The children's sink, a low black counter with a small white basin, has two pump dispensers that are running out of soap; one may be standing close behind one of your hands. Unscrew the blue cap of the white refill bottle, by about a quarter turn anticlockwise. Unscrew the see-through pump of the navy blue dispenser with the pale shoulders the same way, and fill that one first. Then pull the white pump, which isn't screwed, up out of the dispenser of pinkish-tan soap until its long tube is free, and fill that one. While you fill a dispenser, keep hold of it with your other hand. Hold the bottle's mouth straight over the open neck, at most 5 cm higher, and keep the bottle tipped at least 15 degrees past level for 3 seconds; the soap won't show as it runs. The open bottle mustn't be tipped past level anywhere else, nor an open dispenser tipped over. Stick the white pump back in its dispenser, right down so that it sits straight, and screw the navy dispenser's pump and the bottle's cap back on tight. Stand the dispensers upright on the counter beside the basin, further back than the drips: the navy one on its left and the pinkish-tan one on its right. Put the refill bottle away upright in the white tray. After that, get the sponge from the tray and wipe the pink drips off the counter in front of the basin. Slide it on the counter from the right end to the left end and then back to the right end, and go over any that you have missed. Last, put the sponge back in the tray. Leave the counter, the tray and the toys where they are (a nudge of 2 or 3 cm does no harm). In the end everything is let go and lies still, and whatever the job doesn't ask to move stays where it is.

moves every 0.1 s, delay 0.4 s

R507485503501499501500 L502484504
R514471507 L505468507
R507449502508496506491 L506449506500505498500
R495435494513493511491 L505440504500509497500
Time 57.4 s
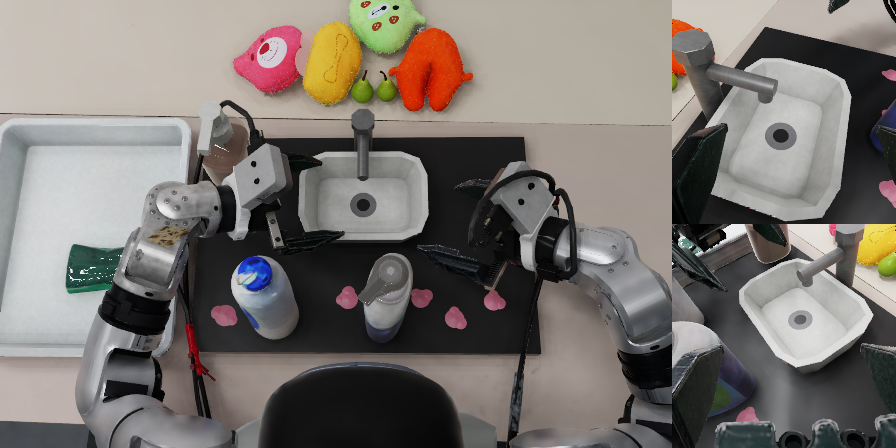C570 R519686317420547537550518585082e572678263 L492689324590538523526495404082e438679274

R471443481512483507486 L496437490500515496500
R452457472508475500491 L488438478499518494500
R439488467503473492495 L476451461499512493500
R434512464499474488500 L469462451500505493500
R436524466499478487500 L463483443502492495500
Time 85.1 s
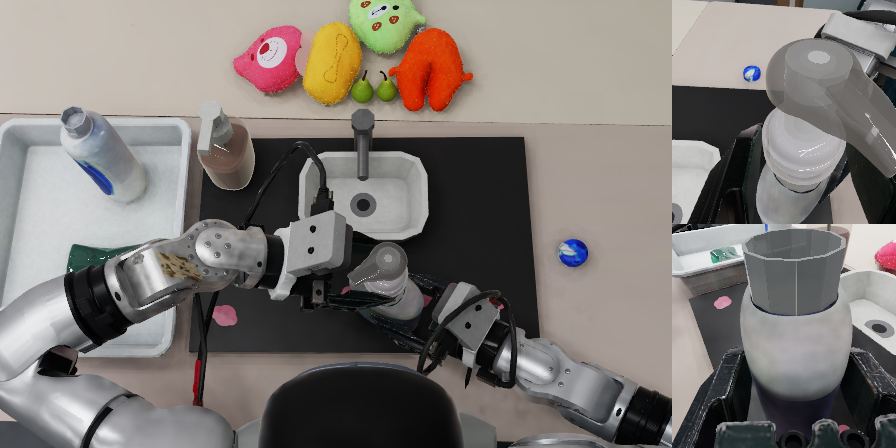C570 R504694298415527545548503588045e580670252 L507673297593538498499498400042e427656277

R498492502503500502490 L495496499501513500490
R497492501503500502490 L490492498501526500490
R497492501503499503490 L471499503501533500490
R497492501503499503490 L455508504500536501490
R498492501503500503490 L447529510501514501490
R498492502503500503490 L448547513501492501490
R497492502503500503490 L462555511501472501490
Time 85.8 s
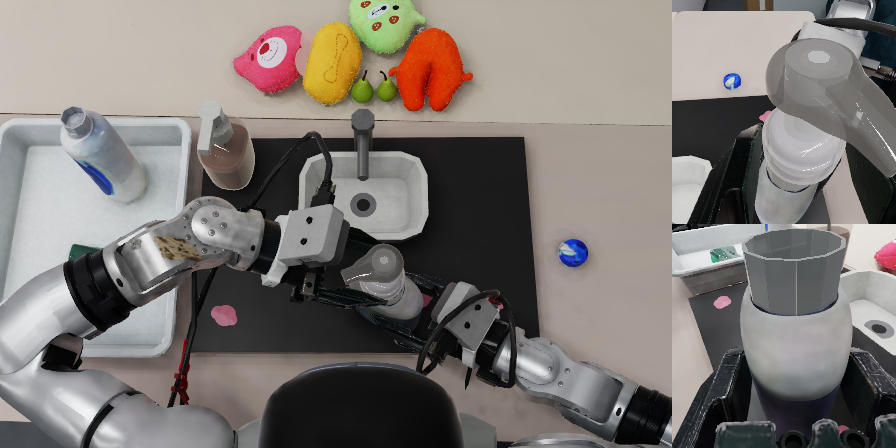C570 R504694298415527545548503588045e580670253 L504670295590536474473498404042e427656277

R497492502503500502490 L480551513504462500490
R497492502503500502490 L495545513505458500490
R497492501503499502490 L504540511505458500490
R497492501503499503490 L508531509504465500490
R497492502503499503490 L509525505502472500490
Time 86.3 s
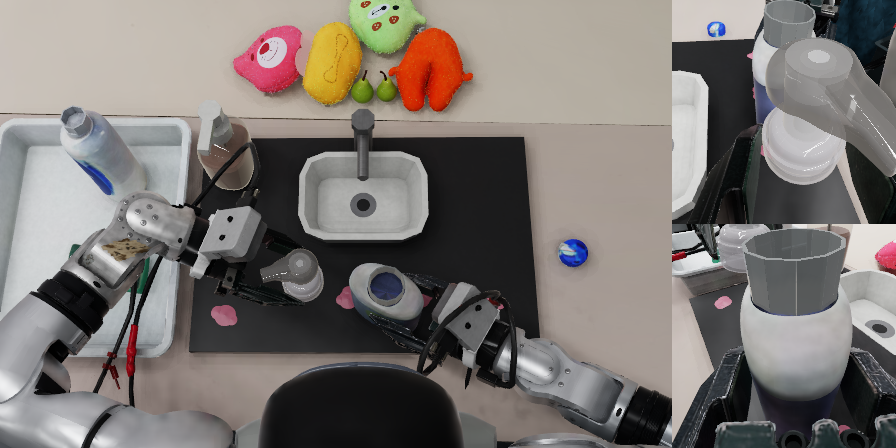C570 R504694298415527545548503588045e580670252 L484691300592538487489494401042e424661268

R498492502503500502490 L507519502502485500490
R498492502503500502490 L504519498500495500490
R497492501503500502490 L501514497
R497492501503499503490 L500509496
R497492501503499503490 L500504495499501500533
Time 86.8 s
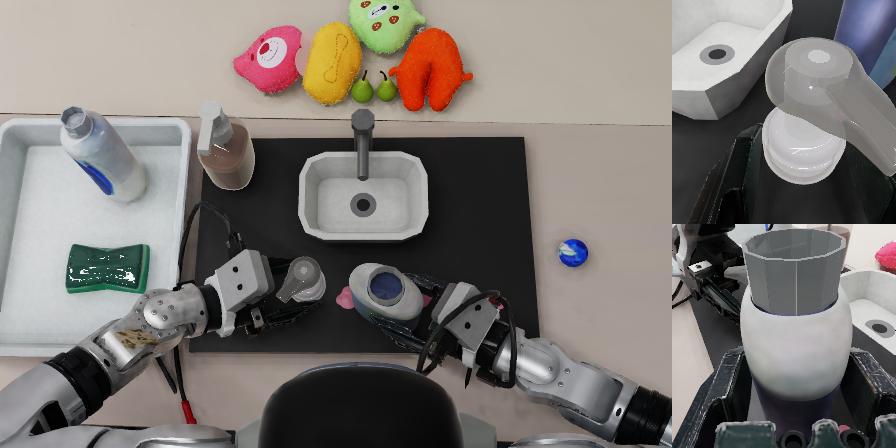C570 R504694298415527545547503588045e580670252 L486705304586537535538499408042e422665258

R497492502503499503490 L501504495499501500533
R497492502503500502490 L502504495499501500523
R497492502503500502490 L502503495499501500505
R497492501503500503490 L501503495
R497492501503500503490 L501503495
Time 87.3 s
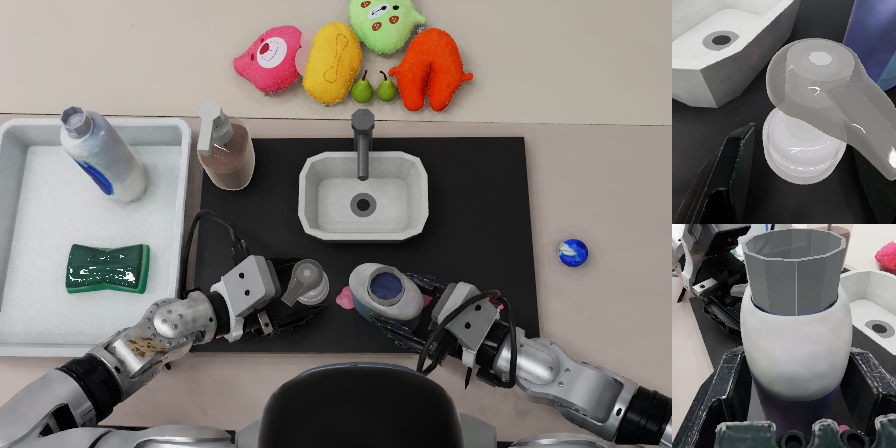C570 R504694298415527545547503588045e580670252 L486707304585538537540500408068e423668258

R497492502503499503490 L501503495
R497492502503499503490 L501503495
R498492502503500503490 L501503495
R498492502503500502490 L501502496
R497492502503500502490 L501501497
R497492502503500502490 L501500498
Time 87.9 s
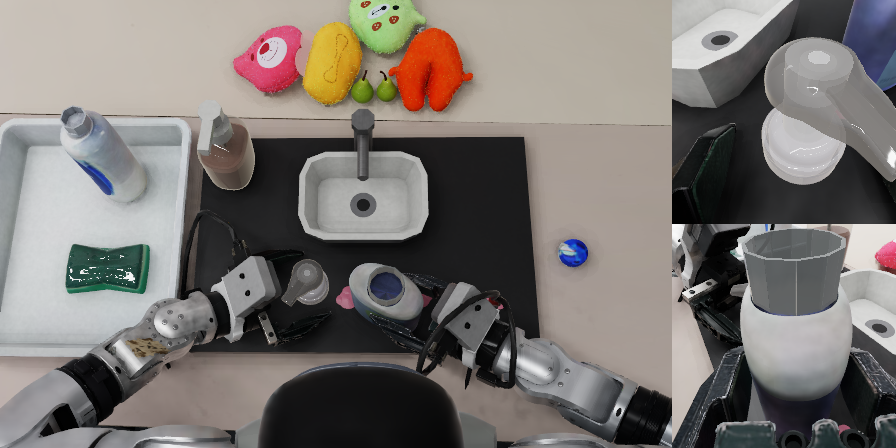C570 R504694298415527545547503588045e580670252 L486708304585538536539500408072e423668258

R497492501503500502490
R497492501503499503490
R497492501503499503490
R498492502503500503490 L493489496
R498492502503500503490 L485479493
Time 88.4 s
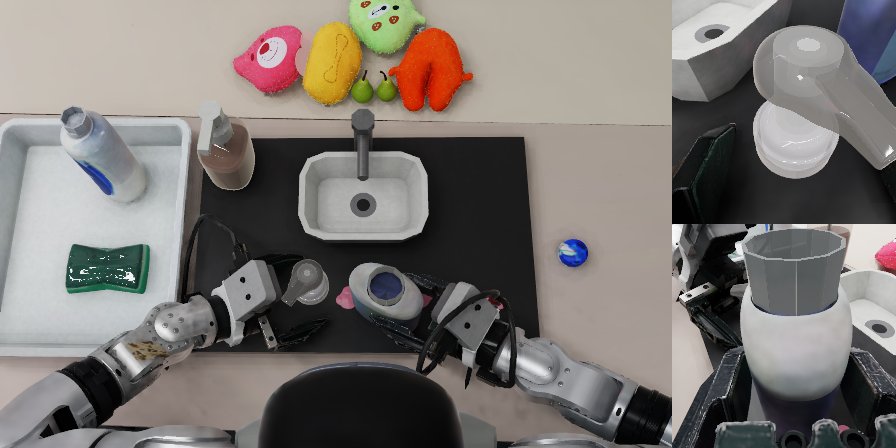C570 R504694298415528545548503588045e580670253 L486708303585538536539499408072e423667257

R498492502503500503490 L481471492500498499500
R497492502503500502490 L484467493501497496500
R497492502503500502490 L485465493507490486500
R497492501503499502490 L484462494513482477500
R497492501503499503490 L472464506516472477508
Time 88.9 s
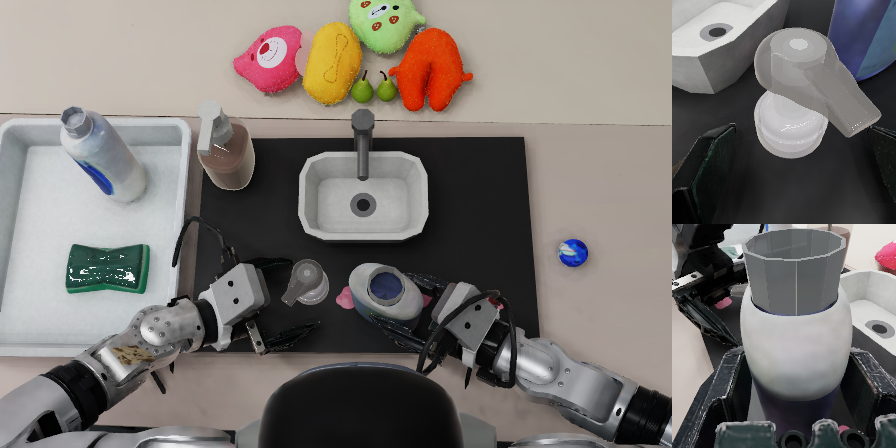C570 R504694298415527545548503588045e580670253 L481704300584540536539499408072e421662254

R497492501503499503490 L459468519517466483508
R498492502503500503490 L449484532508464495506
R498492502503500503490 L444499539499464503500
R498492502503500502490 L438507541492471507500
R497492502503500502490 L434510539490477507500
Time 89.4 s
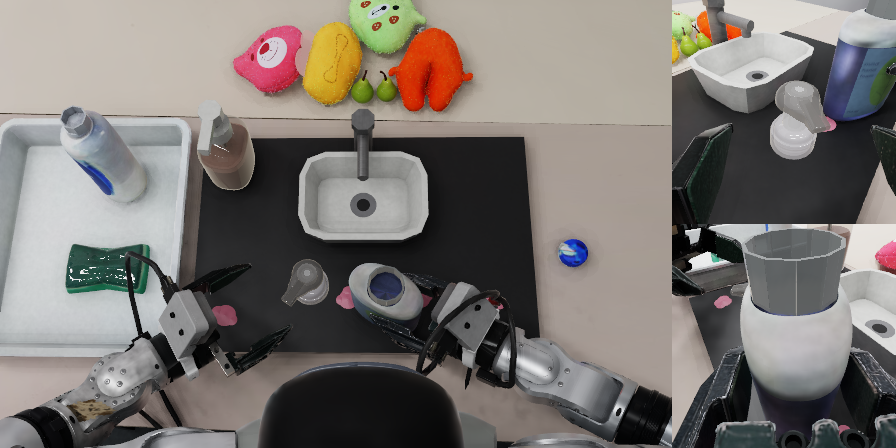C570 R504694298415527545547503588045e580670253 L471691299575513564565498424079e419653249

R497492501503500502490 L430505537492484505500
R497492502503500502490 L430502535494488503500
R497492502503499503490 L432498532496491502500
R497492502503499503490 L436495529497493502500
R498492502503500503490 L449496521498495501500
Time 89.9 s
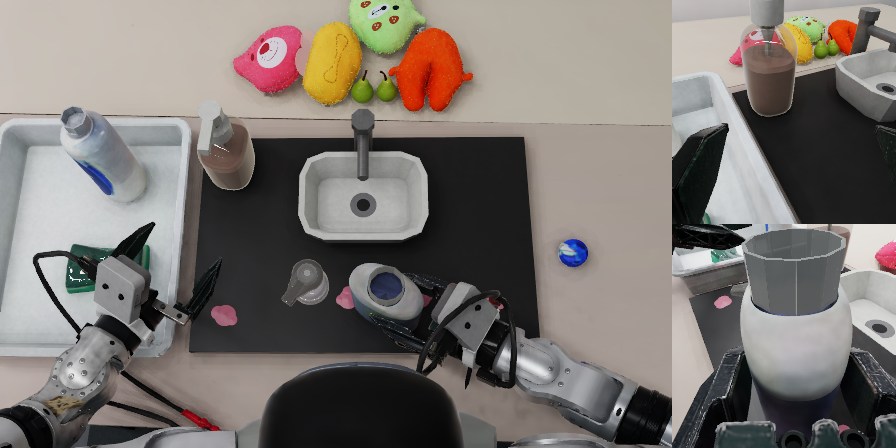C570 R504694298415528545548503588045e580670253 L447691315545521587589499454081e419650249

R498492502503500503490 L459496515499496501500
R497492502503500503490 L475497508499497501500
R497492502503500502490 L485497504500497501500
R497492502503500502490 L492497502
R497492501503499502490 L493496503
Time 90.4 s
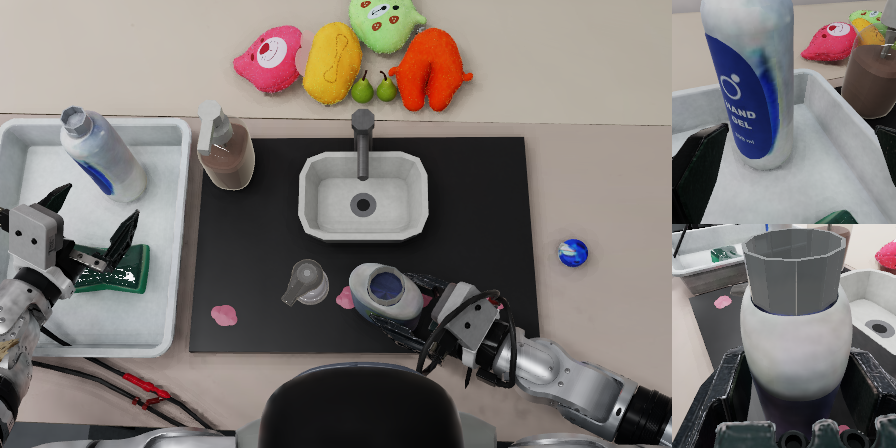C570 R504694298415527545547503588045e580670253 L426690326539525589592498460081e419652252

R497492501503499503490 L493496503
R497492501503499503490 L493496502
R498492502504500502490 L494496502
R498492502503500502490 L494496503
R497492502503500503490 L494496503
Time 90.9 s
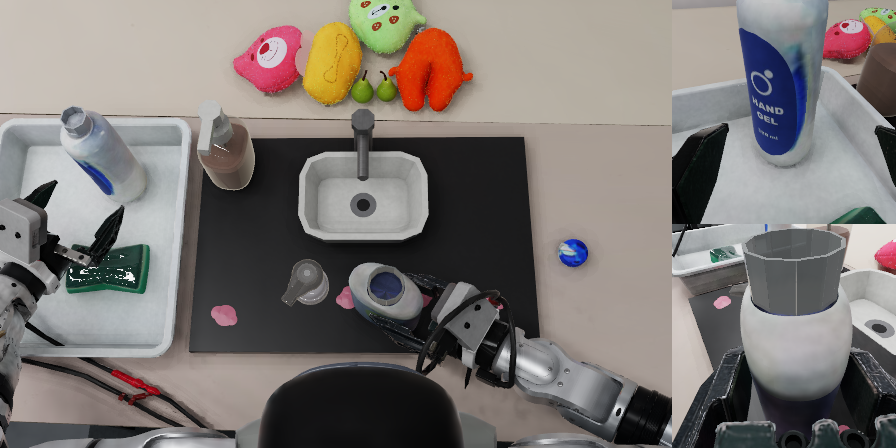C570 R504694298415527545548503588045e580670253 L423691327538526589592498461081e419653253

R497492501503499503490 L494496503
R497492501503499502490 L493496502
R498492502503500502490 L493496502
R498492502503500502490 L494496502
R498492501503499502490 L494493514
R497492501503499502490 L494490526
R497492502503500503490 L497495532
R497492502503500503490 L500505530498498502500
R497492502503500503490 L501509526498498502500
R498492501503499502490 L499508523498497503500
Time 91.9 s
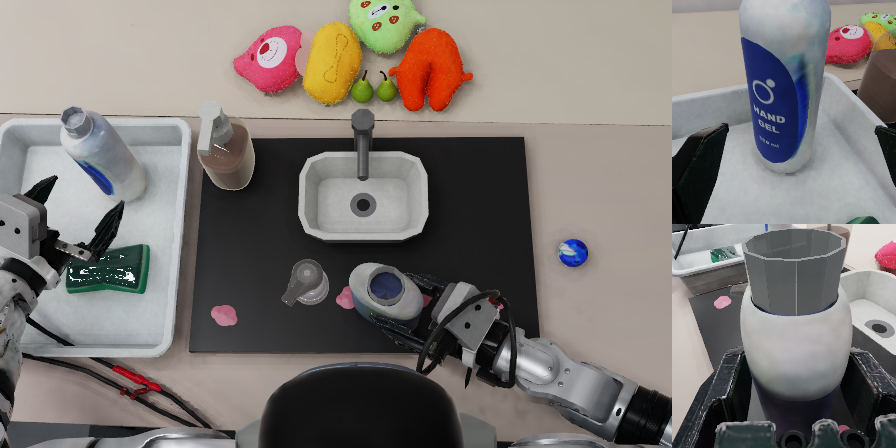C570 R504694298415527545548503588045e580670253 L424688331539523589592498461081e420655255

R498492501503499502490 L495505513498497503500
R498492502503500502490 L493501506499497502500
R497492502503500503490 L493499502500498501460
R497492502503500503490 L494496503501498501460
R497492502503500503490 L495496503501498501471
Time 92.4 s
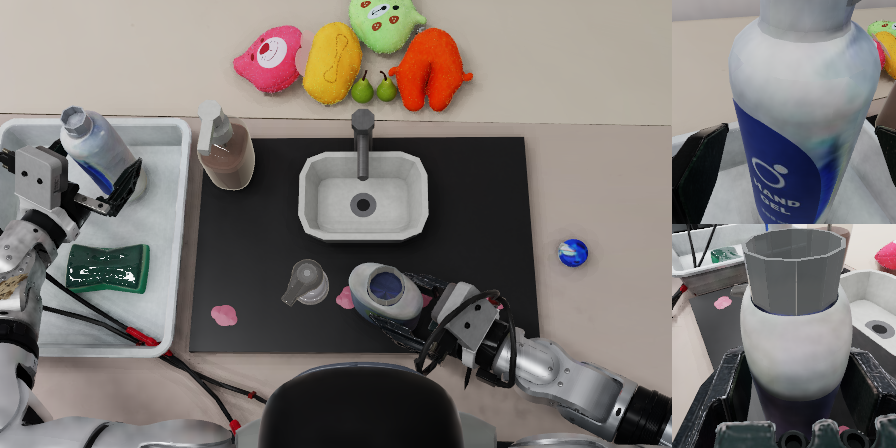C570 R504694298415527545547503588045e580670253 L428691342539525588592498460081e422661262

R498492502503500502490 L495496503501498501484
R498492502503500502490 L495496503501498501484
R497492501503499502490 L494496503501498501484
R497492501503499503490 L495496503
R497492501503499503490 L495496502
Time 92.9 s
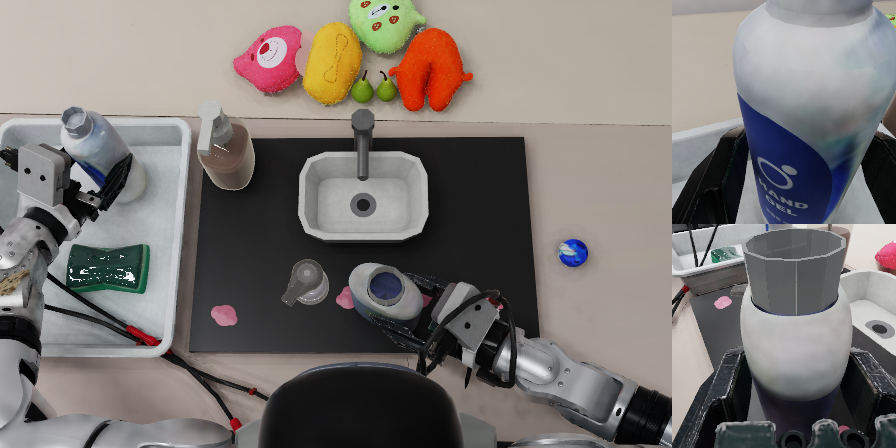C570 R504694298415527545548503588045e580670253 L427692342538526589592498461054e422661263

R498492502503500503490 L495481502
R498492502503500502490 L494467503
R498492502503500502490 L505454497502509499490
R497492502503500502490 L515448492502520498490
R497492502503500502490 L529455481502533498490
R497492501503499503490 L535464473502539498490
R497492502503499503490 L539474465502542500490
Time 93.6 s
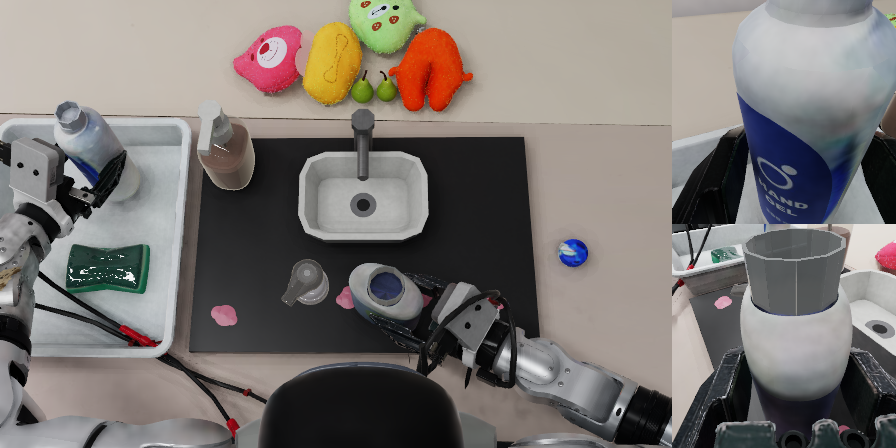C570 R504694298415527545547503588045e580670253 L427686341540529587591499459054e421657262

R498492502503500503490 L542477462503543500490
R498492502503500503490 L546481462506541502490
R497492502503500503490 L548482464509539503490
R497492502503500502490 L549485471522532505490
R497492502503500502490 L548487480534526505490
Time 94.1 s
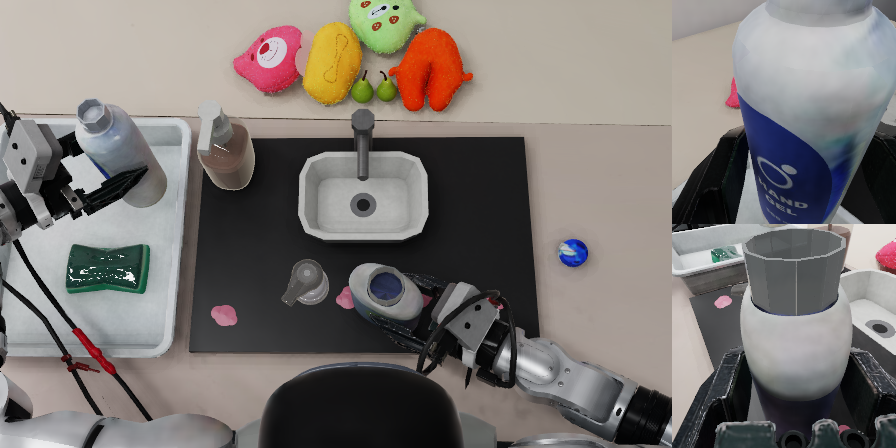C570 R504694298415527545547503588045e580670253 L444672329584525548550497414054e421652264

R498492502503500502490 L546491491544517504490
R498492502503499503490 L544492500548512503490
R497492502503499503490 L545496507549506501490
R498492502504500502490 L547499512550503501490
R498492502503500502490 L553501513548501500490
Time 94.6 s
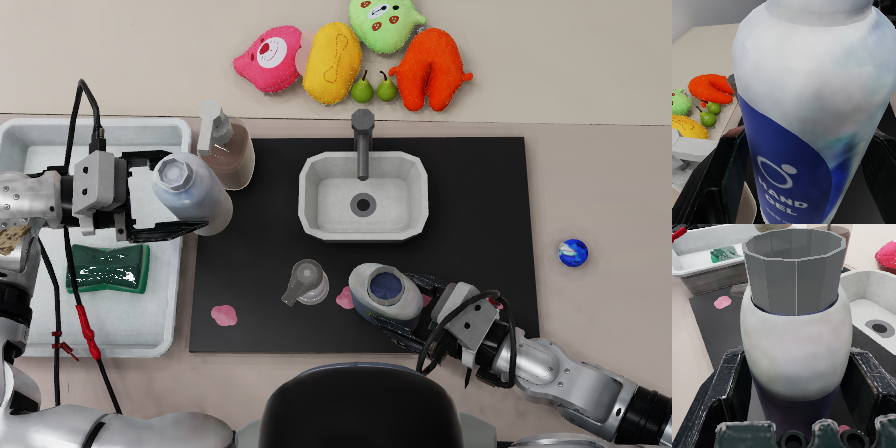C570 R504694298415527545548503588045e580670253 L465669317596524512505529404054e422655267

R497492502503500502490 L557502514546500501490e525535520
R497492501503499502490 L559499510539500501490e527532519
R497492501503499502490 L556495507533499501490
R497492501503500503490 L543494504522499501490
R498492502503500503490 L533490501515500499490
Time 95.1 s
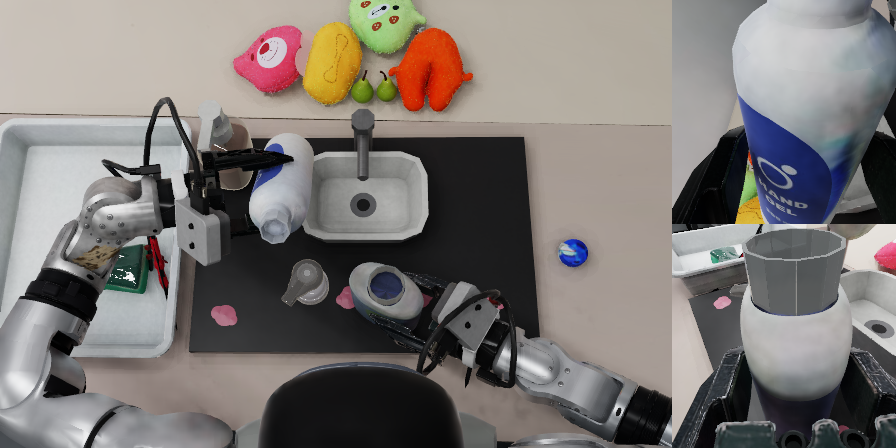C570 R504694298415527545548503588045e580670253 L489673321597515518498583444054e428666272

R498492502503499502490 L517491502508499499490
R497492501503499502490 L508492502504499499490
R498492502503500502490 L502492503503499498490
R498492502503500503490 L502491502
R497492502503500503490 L502491502
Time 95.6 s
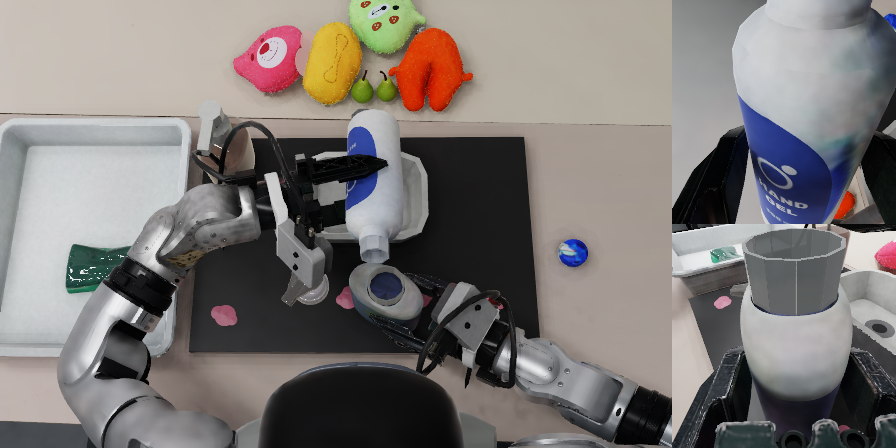C570 R504694298415527545548503588045e580670252 L507673321597510521496596472054e436675277

R497492502503500503490 L502491501
R497492502503500502490 L502491501
R498492502503500502490 L501491501
R498492501503499502490 L501492502
R497492501503499503490 L501491502
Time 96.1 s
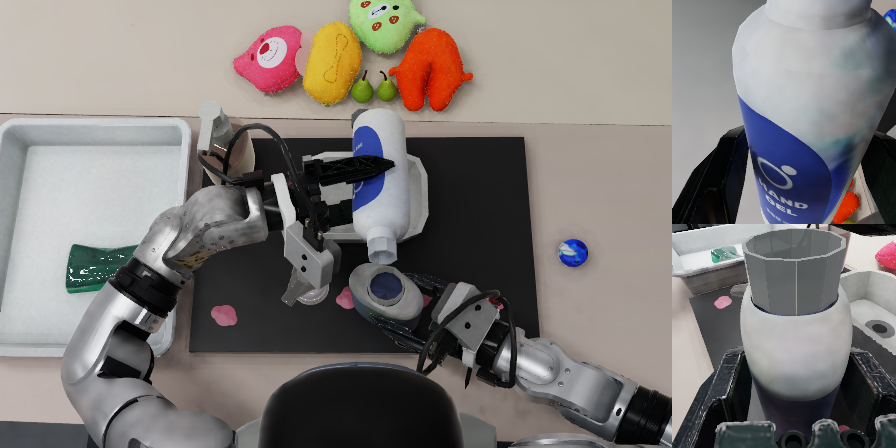C570 R504694298415527545548503588045e580670253 L508673321597511522495596473054e437676278

R497492502503500503490 L501492502
R498492502503500503490 L501492502
R498492502503500502490 L501492502
R498492502503500502490 L501492502
R498492502503500502490 L502487500511500498490
R497492502503499502490 L503483497521500498490
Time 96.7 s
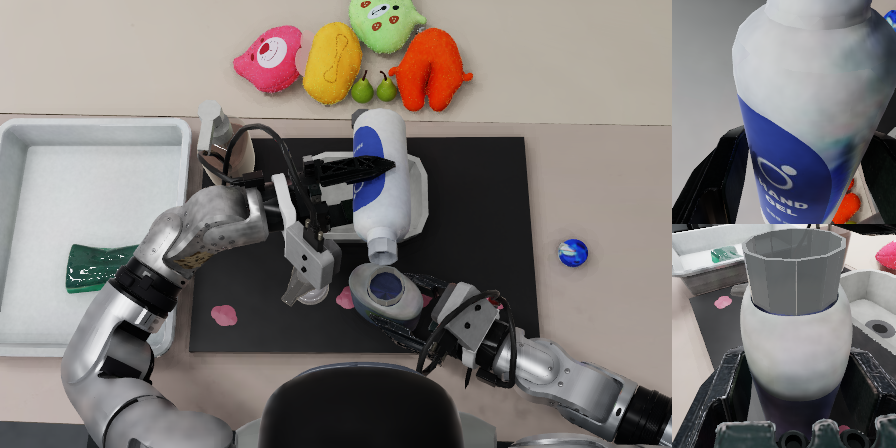C570 R504694298415527545547503588045e580670253 L508673321597510522496596474054e437676278

R497492501503499502490 L503480496530501498490
R498493501503499502490 L502480496533501498490
R498494501502500502490 L501480496533500499490
R498494501502500502490 L500479495533500499490
R498495501 L500481495528500498490
R498495501 L500484496523500498490
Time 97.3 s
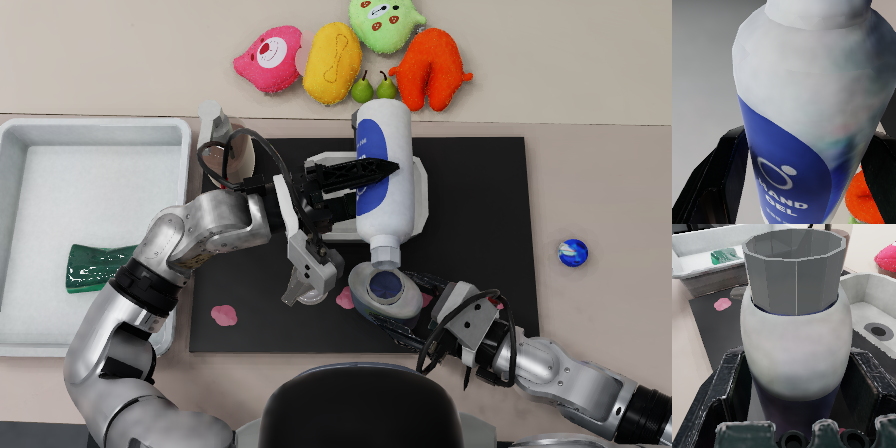C570 R504693298415527545547503588045e580670253 L509669320597503523497600503054e438676278

R499495501 L500489498513500499490
R499495501 L500492499506500499490
R498495501 L500494500
R498495501502500502490 L500494501
R499495501 L500494501
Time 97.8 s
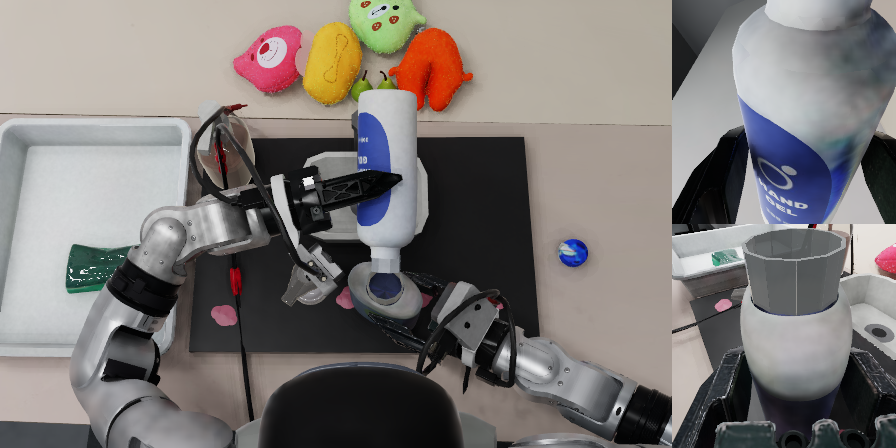C570 R504693298415526545547503588045e580670253 L509663319598494521497592539054e438677278

R499495501 L499494501
R498495501 L500494501
R499495501 L500494501
R499495501 L499494501
R498495501 L499494501
R498495502 L500494501
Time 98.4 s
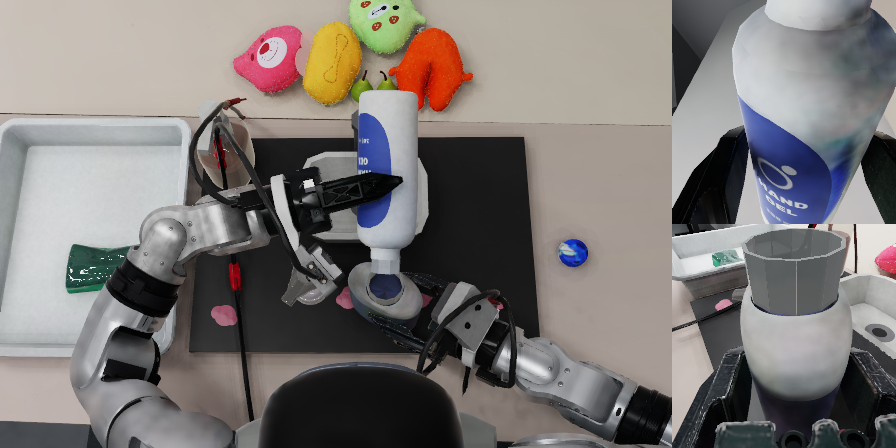C570 R504693298415526545547503588045e580670253 L509663318598494521497592540054e438677278

R499495502 L500494501
R499495501 L500494501
R498495501 L500494501
R498495502 L500494501
R499495501 L500494501
R499495501 L500494501
R499495501 L500494501
R498495502 L500495501
R498495502 L500497500
R499496501 L500498500
R499496501 L500498500
R499496501 L500498500
R499497501
R499497501
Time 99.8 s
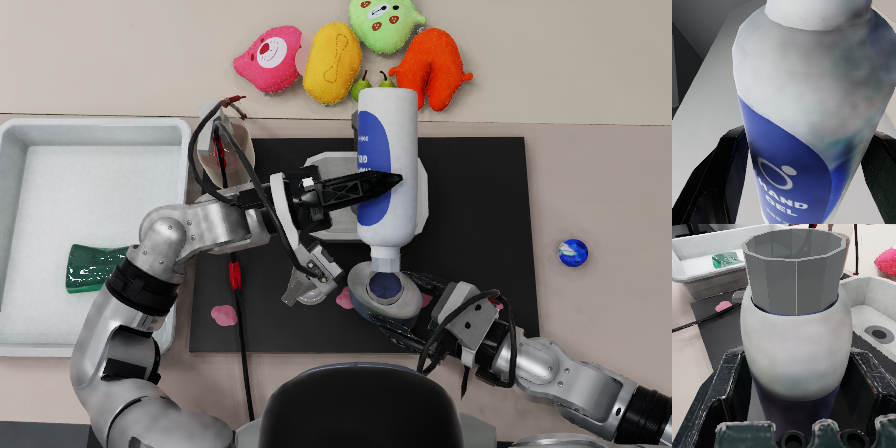C570 R504693298414525545547503588045e579670253 L509662319598493521498591541054e438677278

R499497501
R499497501
R499497501
R499497501
R499498501
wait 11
L499503503490500500490
L499506505480500500490
L499514507469499501490
L498520507463499502490
L499518505464500501490
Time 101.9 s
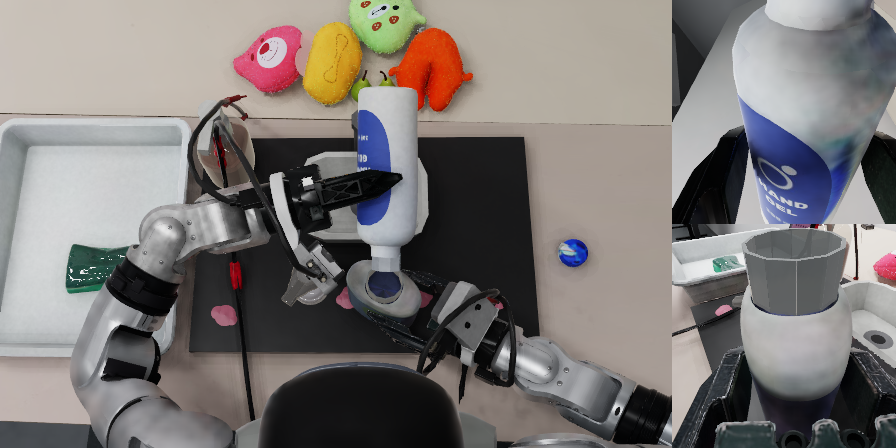C570 R503692298414524545547502588045e579670253 L509661319598493521499592539054e438676278

L499516503466500501490
L499511501474500501490
L499508500480500501490
L487504498479494500490
L474501499475487500490
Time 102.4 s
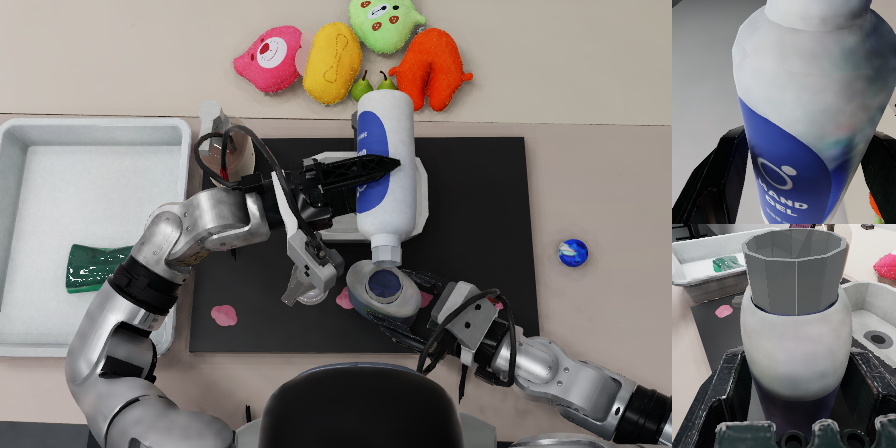C570 R503692298414524545547502588045e579670253 L509666320597503523499600491054e437675277

L462496496469478497490
L460489492467474494490
L458487490466472490490
L458485490468471488490
L455486491470471485490
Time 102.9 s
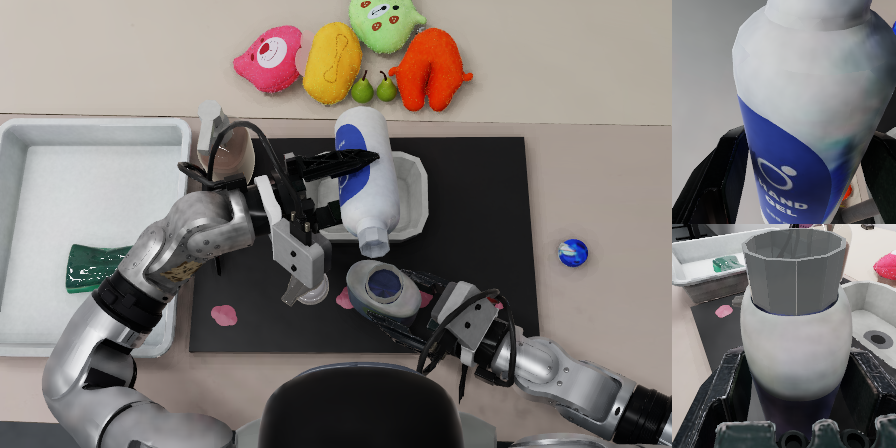C570 R503692298414524545547502588045e579670253 L500668321593512535505589455054e431673271

L453486492471470483490
L450486494473470480490
L447486495476470478490
L441491498478470476490
L437494501480470474490
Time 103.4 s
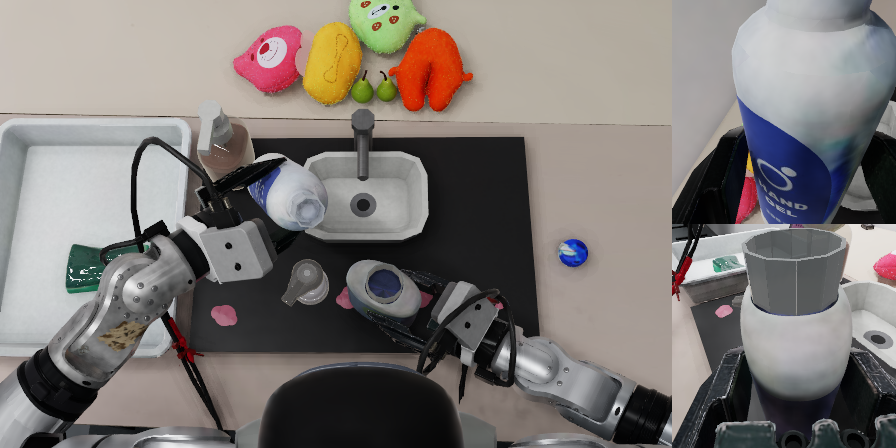C570 R503692298414524545547502588045e579670253 L481663316573522565548552429054e422666254

L431501509486471479490
L429507514492473485490
L432519523496480493490
L436527530498485499490
L446537538499493501490
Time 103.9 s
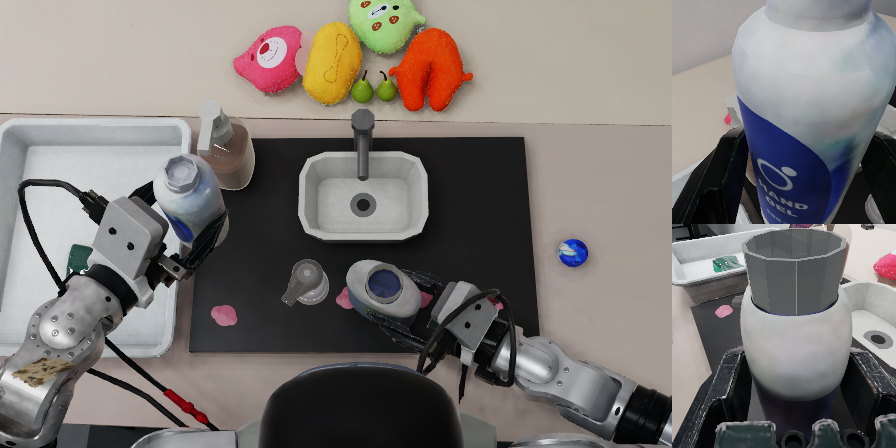C570 R503692298414524545547502588045e579670253 L457660315548525584586506449054e422666243

L454544541499498502490
L465551542498502503490
L473556541497505504490
L482553531497504504490
L488551520496501505490
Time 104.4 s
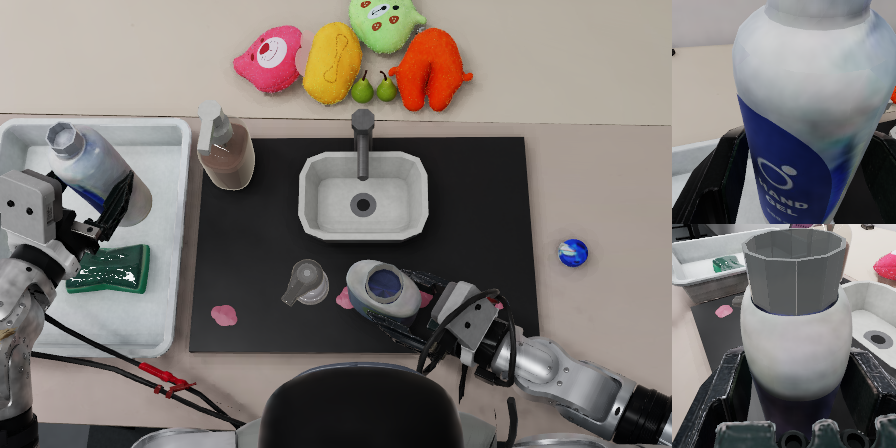C570 R503692298414524545547502588045e579670253 L433669329534522592594496466054e424670246

L493540506496500505490
L496528500498501505490
L497514498499501504490
L498506498500501503490
L498504498499501503528
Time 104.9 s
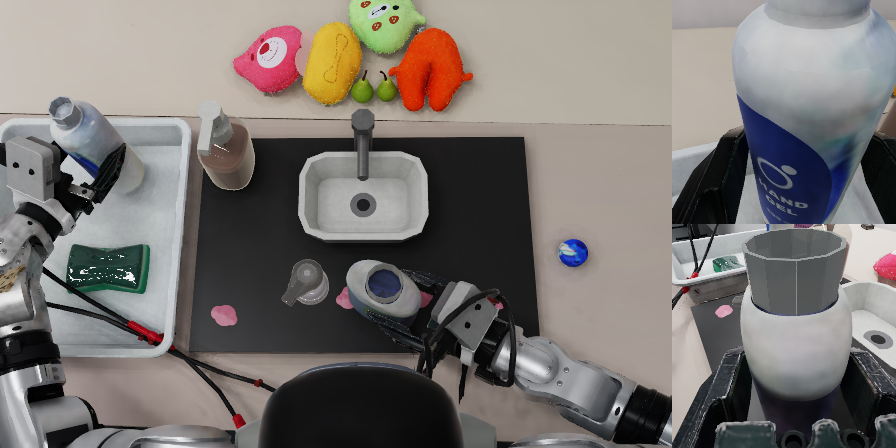C570 R503692298414524545547502588045e579670253 L427689343536524590593496464054e427674260

L498503498499501503528
L499504498499501503520
L499504497499501503500
L499504497499501503500
L499504497499501503500
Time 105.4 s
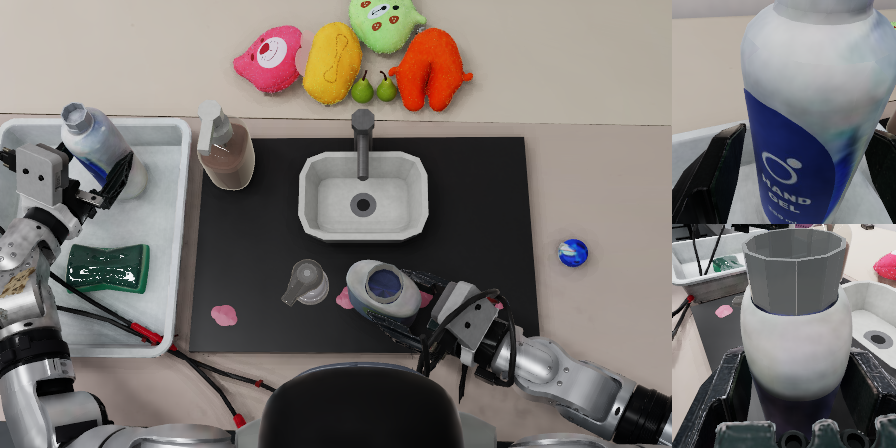C570 R503692298414524545547502588045e579670253 L426691343536524590593497463077e428676261

L498504497499501503500
L499504497499501503500
L499504497498501502500
L499504497498501502500
L499505497498501502500
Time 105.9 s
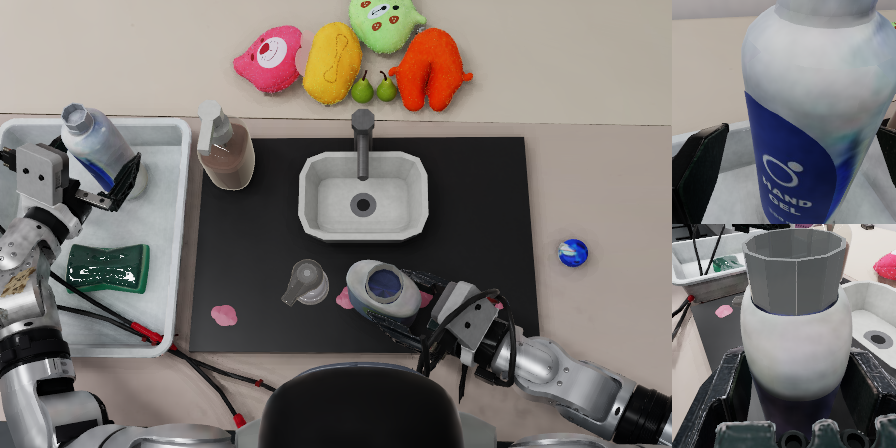C570 R503692298414524545547502588045e579670253 L426691343536523590593497463080e428676261

L499504497499501503500
L498504497499501503500
L498504497499501503500
L499504497498501503500
L499504497498501502500
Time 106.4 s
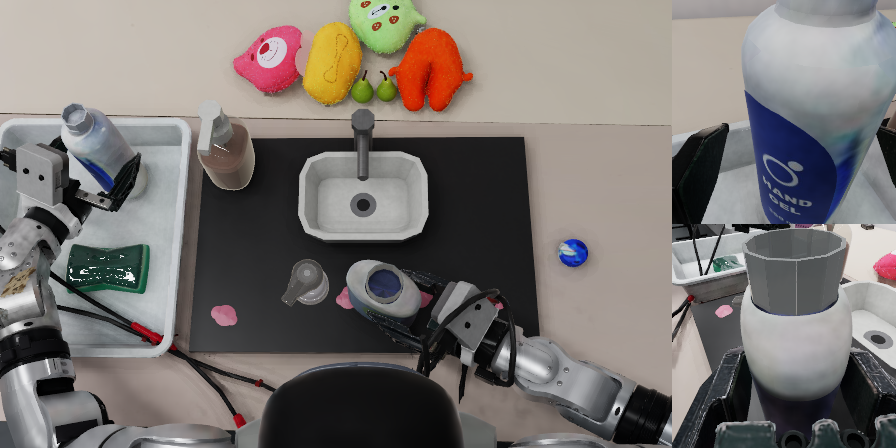C570 R503692298414524545547502588045e579670253 L426691343536524590593497463080e428676261

L494500485498501502500
L489494473499501503500
L488488462499503503500
L490483460499506503500
L511483453493517506500
L531483447487527509500
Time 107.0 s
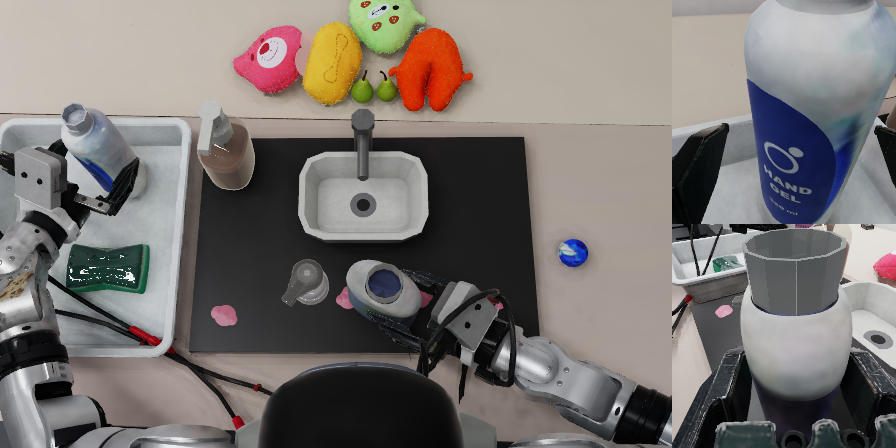C570 R503692298414524545547502588045e579670253 L424692338536526590593497464080e427674257

L552483450486533511496
L562484455488534510500
L568494463493532507494
L569504468497530505500
L565524476501525499500
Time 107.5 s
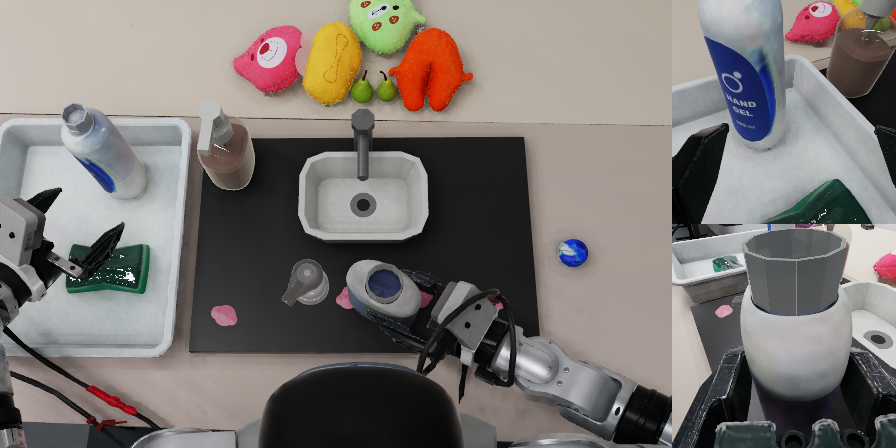C570 R503692298414524545547502588045e579670253 L431686317554540574581498441080e422666243

L560542480502520496500
L553550483503514495500
L549551480501511496500e518537499
L539539479500508499500e515527495
L530528480499507501500
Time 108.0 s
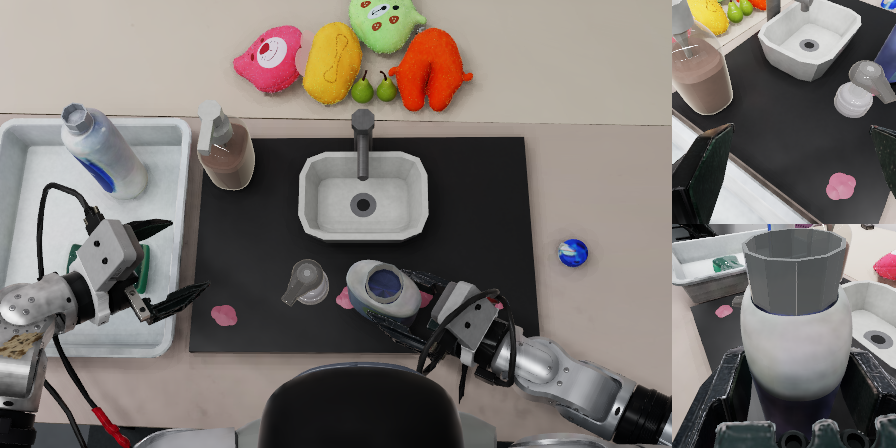C570 R503692298414524545547502588045e579670253 L460688306579541546551499414074e422664240

L516516485499505503500
L507510490499503502500
L502506493
L501505494
L500505494
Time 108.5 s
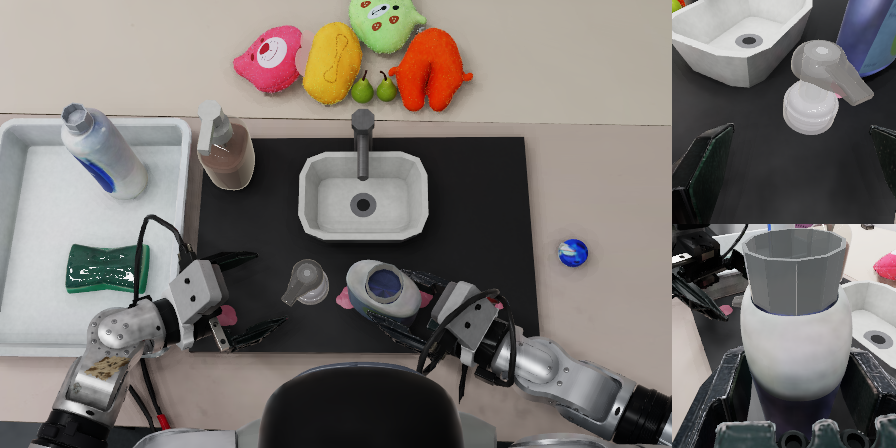C570 R503692298414524545547502588045e579670253 L476701301585536538542498409074e427675240

L500505494
L500505494
L500505494
L500505494
L500505494
L500504496
L500502498
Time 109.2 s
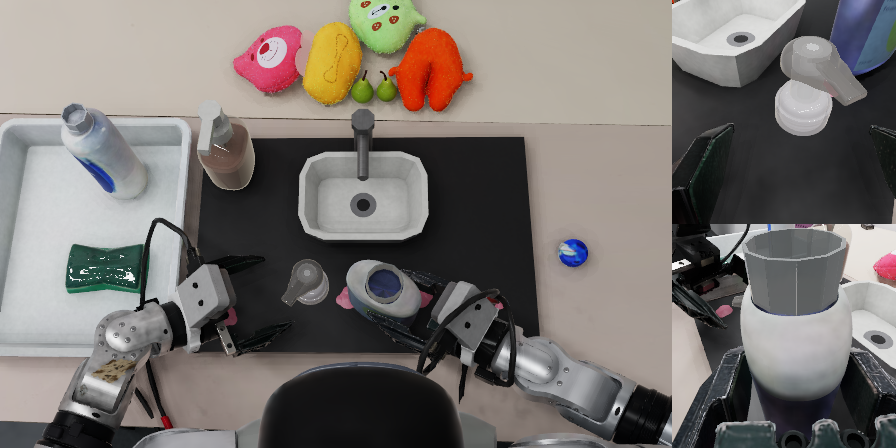C570 R503692298414524545547502588045e579670253 L476702301585536538541499409074e428676240

L500501498
hold
hold
hold
hold
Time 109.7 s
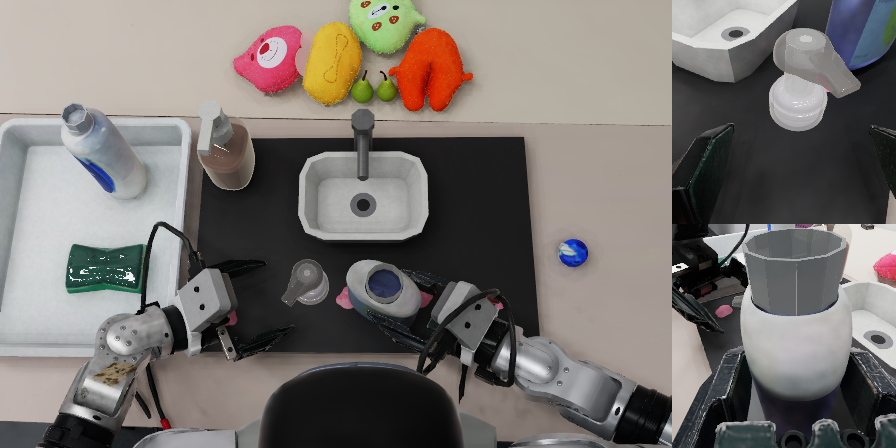C570 R503692298414524545547502588045e579670253 L476703300585537537541499409074e428677241

L512506505
L524511510
L528515512
L525516509
L514512505
L506508502
L501504501499500501460
L501502502499500500460
L501501501499500500466
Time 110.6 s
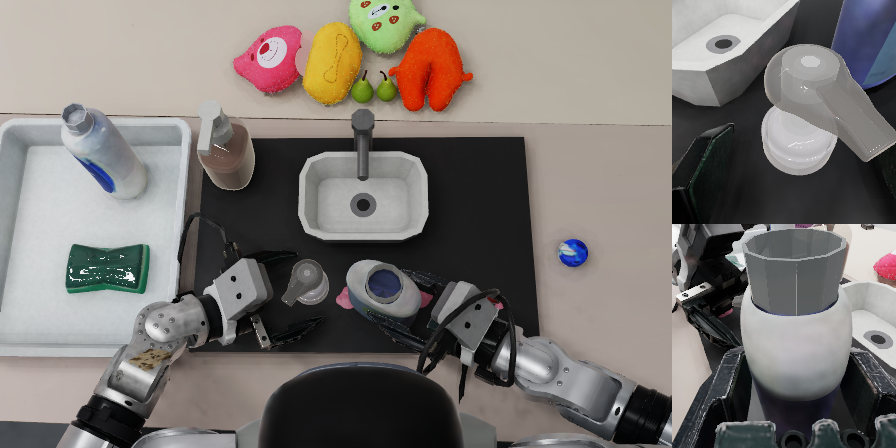C570 R503692298414524545547502588045e579670253 L486706303585537537540499408074e431681245

L501501501499500500484
L501501501500500500485
L501501501500500500485
hold
hold
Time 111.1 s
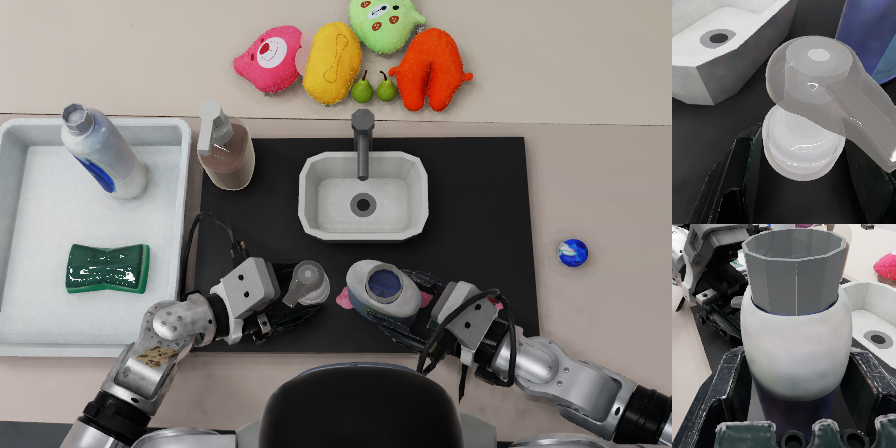C570 R503692298414524545547502588045e579670253 L486707304585538536540499408042e431681246

L501487501
L501472500500502500490
L501450500500510499490
L499438500500516499490
L503433496499517498490
L507433493498515498490
L523440488498513498490
L534448485498511499490
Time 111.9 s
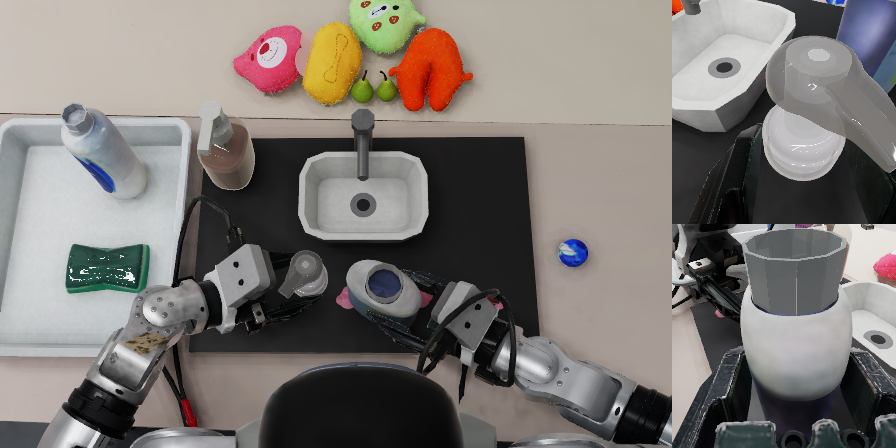C570 R503692298414524545547502588045e579670253 L486694305588539528530500405042e428677252

L544471482497508500490
L548491481495507501490
L536508485495505501490
L522516491497503502490
L508513498
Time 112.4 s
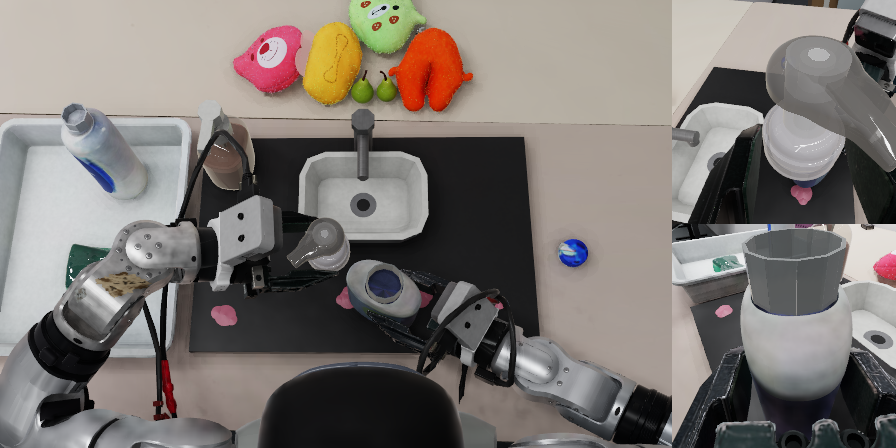C570 R503692298414524545547502588045e579670253 L497667301593536511511502401042e427669268

L503505502
L501499503
L500498503
L500498502
L500498502
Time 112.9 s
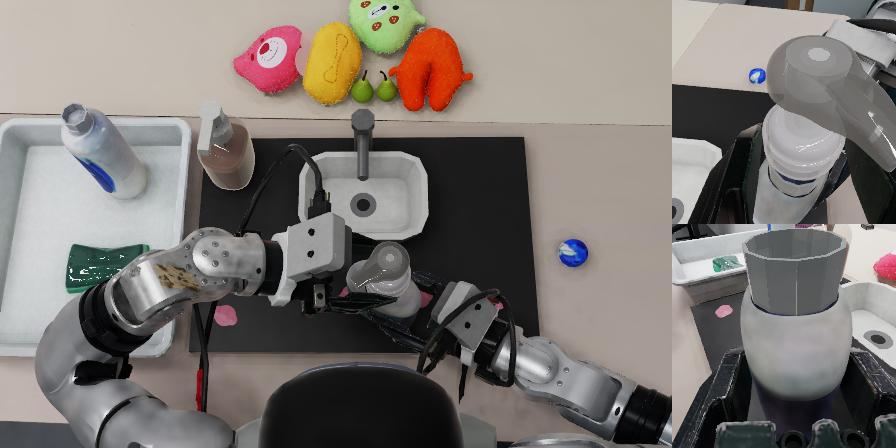C570 R503692298414524545547502588045e579670253 L507671296592538503505498400042e433670277

L500498502
L500498503
L500498503
L500498503
L500498503
L500498503
L500498502
L499502501
L497507501
L498511501
L499513500
L500513499
L500515499
